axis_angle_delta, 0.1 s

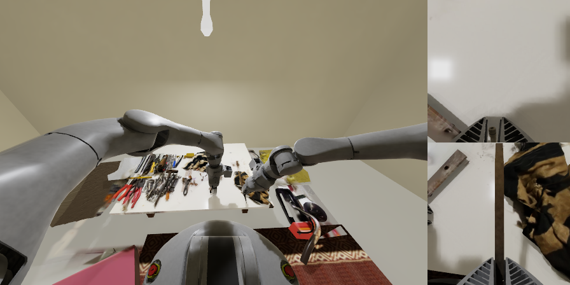R 436 -142 101, 28 20 -94, 16 -97 -16, 9. L 493 23 14, 0 0 -100, -99 -13 0, 12. Base. Camera 38 25 677, 84 0 -54, 0 -100 0

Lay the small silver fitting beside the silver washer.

right position: 0.0 0.0 0.0; gripper: 0.0
left rotation: 0.31 -0.43 -0.84 0.1; gripper: 0.0
base: 0.0 0.0 0.0
